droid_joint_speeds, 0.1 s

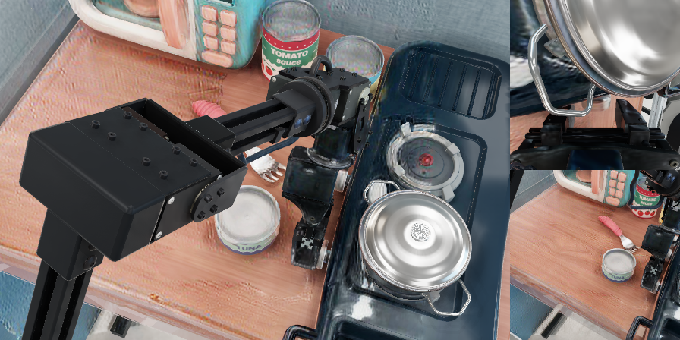R joints -15 33 1 -11 85 -110, 292 -110 28, -52 -6 -85, -84 -12 52, 42. Camera 29 -170 611, 47 21 -86, 41 -91 0

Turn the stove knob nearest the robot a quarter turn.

[-0.01, -0.02, -0.01, -0.01, -0.03, 0.02, 0.19]
